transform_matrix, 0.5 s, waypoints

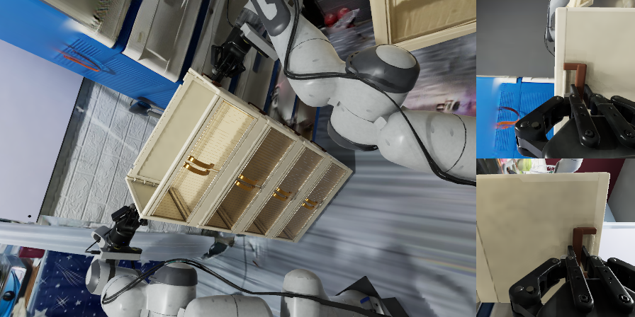R 636 66 877, -20 98 0, 1 1 100, 15. L 528 542 877, 25 -97 2, -1 -2 -100, 14. Camera -139 -144 1373, 64 36 -67, -35 -64 -68
right matrix: -0.980 0.015 -0.201 0.636 -0.201 0.006 0.980 0.066 0.016 1.000 -0.003 0.877; gripper: 0.015
left matrix: -0.967 -0.006 0.253 0.528 -0.253 -0.018 -0.967 0.542 0.010 -1.000 0.016 0.877; gripper: 0.014

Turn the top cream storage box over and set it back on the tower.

right matrix: -0.980 0.012 -0.200 0.635 -0.199 0.024 0.980 0.064 0.017 1.000 -0.022 0.875; gripper: 0.050
left matrix: -0.967 -0.014 0.255 0.526 -0.255 -0.016 -0.967 0.542 0.017 -1.000 0.012 0.876; gripper: 0.050
